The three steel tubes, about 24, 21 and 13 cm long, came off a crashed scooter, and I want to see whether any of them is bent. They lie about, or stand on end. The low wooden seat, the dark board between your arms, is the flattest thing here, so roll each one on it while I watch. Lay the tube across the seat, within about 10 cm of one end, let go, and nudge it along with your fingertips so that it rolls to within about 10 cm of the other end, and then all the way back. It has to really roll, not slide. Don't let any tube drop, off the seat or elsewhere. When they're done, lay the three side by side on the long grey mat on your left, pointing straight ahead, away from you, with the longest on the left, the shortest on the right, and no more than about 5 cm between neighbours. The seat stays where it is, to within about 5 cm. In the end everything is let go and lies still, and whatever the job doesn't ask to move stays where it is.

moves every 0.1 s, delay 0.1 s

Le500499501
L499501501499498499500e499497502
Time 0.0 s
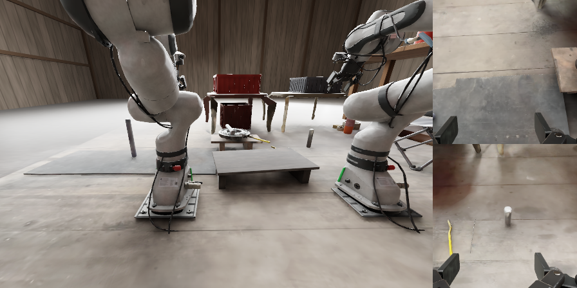C520 R666511489500586551600501500089e652467336 L441516487498589546600502500089e463465338

L499503501498496498500e497494505
L498505502496495498500e495490508
L497506503496494497500e492488511
L496507504495492497500e490486513
L495509504494490496500e489484515
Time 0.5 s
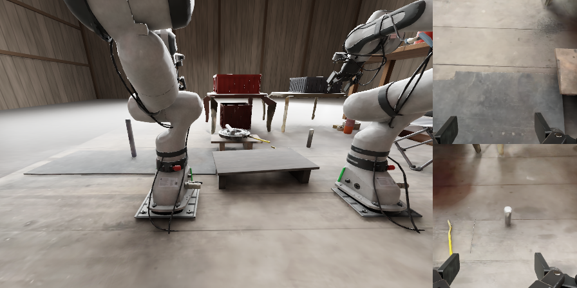C520 R666511489500586551600501500089e652467336 L440519488498591541599498511089e461461343

L495510504493488496500e489482519
L494511505492487497500e488481521
L492512505492486497500e488481524
L491514506491485497500e487480527
L489515506491483498500e487481529
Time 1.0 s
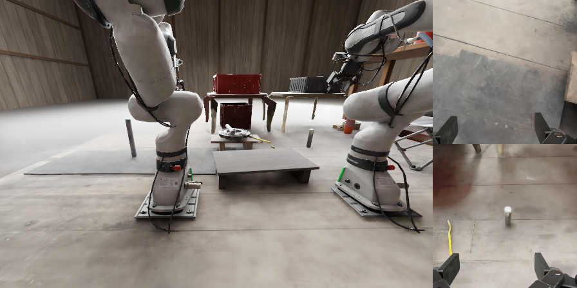C520 R666511489500586551600501500089e652467336 L437525490496596529594494534089e457453352

L489517506491482500500e488481532
L488517507491481501500e488482534
L486519506491480501500e489483537
L484520507491479503500e490484540
L484521506491479505500e492486541
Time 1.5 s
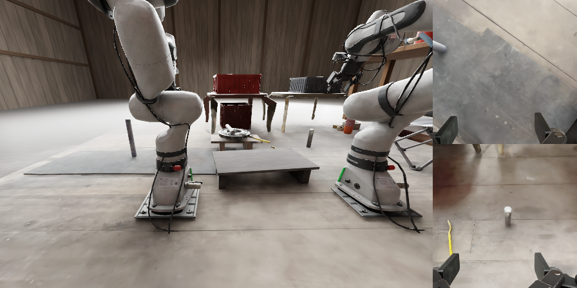C520 R666511489500586551600501500089e652467336 L429536492488599508573503568089e452444371

L482521506491478506500e493488543
L481521507492478507500e494490544
L479521506492478509500e496492545
L479521506493479512500e498495545
L478520505494479513500e500497544
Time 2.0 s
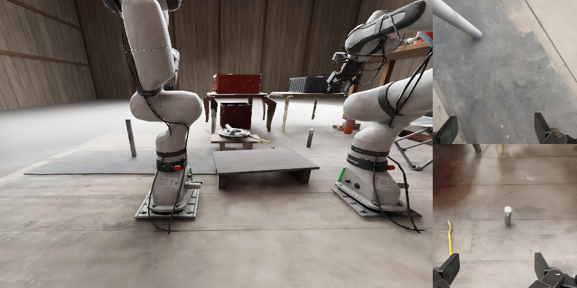C520 R666511489500586551600501500089e652467336 L421546495476596488542521588089e450439391

L478520505495479514500e501500544
L477519505496480515500e503502543
L476517506497482517500e504504542
L477516505498483517500e506506540
L476514505499484518500e507508538
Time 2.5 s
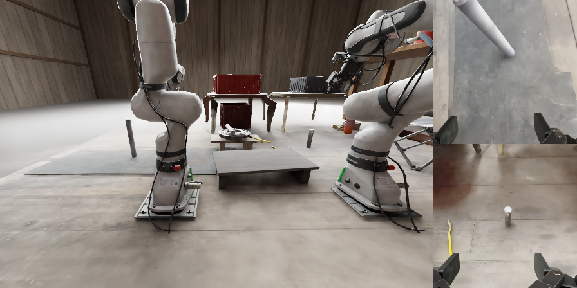C520 R666511489500586551600501500089e652467336 L409557497459586470500533594089e451440413

L477513505500485518500e508509537
L478511506501487519500e509511535
L479509506502488518500e510511532
L480507506502489518500e510512529
L480506505503491517500e509512527
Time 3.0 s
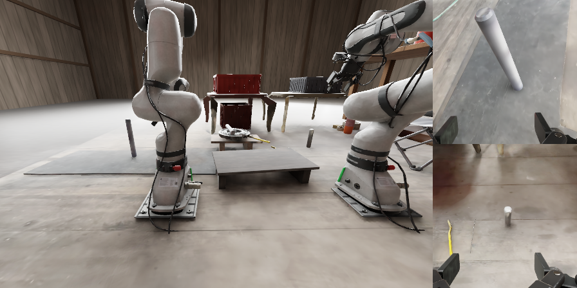C520 R666511489500586551600501500089e652467336 L398563499443571458465525590089e455445430

L483505506503493517500e510512524
L485504505503494515500e509512521
L486503505503495513500e508512520
L487501505503496512500e507510516
L490500504502497510500e507509513
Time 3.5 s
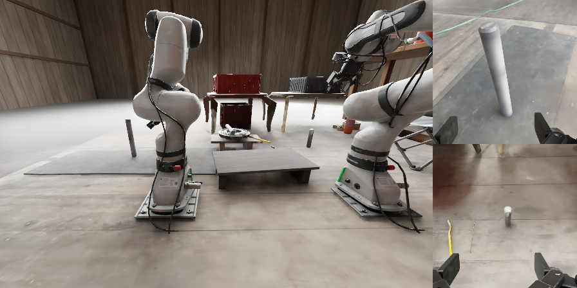C520 R666511489500586551600501500089e652467336 L390566501431556454450508586089e459450442

L493500504502498508500e505508511
L495501503502498506500e504506508
L497500502501499504500e502503505
L498499501e501502503
hold
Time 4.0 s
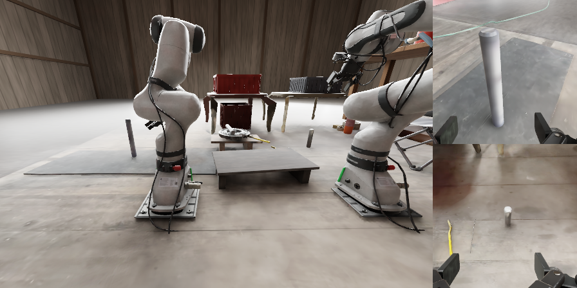C520 R666511489500586551600501500089e652467336 L387566502427550454446500584089e461453446

hold
hold
hold
L490505490500500500468
L481511480500500500468
L481513480500500499470
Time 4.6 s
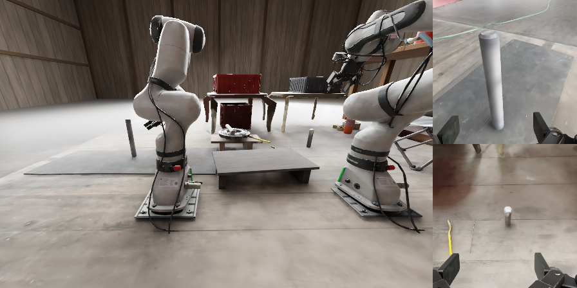C520 R666511489500586551600501500089e652467336 L385567500427549453446500584081e461453446

L481513484500501499479
L480513486500501500489
L482514486
L479516487
L478515488
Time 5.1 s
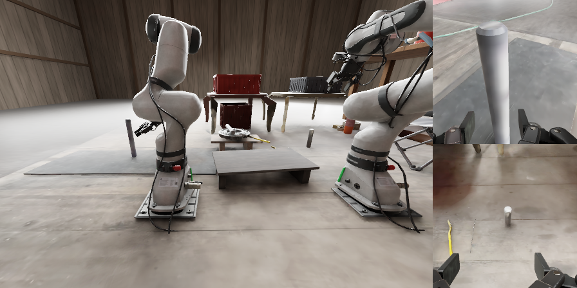C520 R666511489500586551600501500089e652467336 L374574491427550453446500584055e457453446

L480515488
L488510493
L495504499
L498503499500500500490
L498503498500500500490
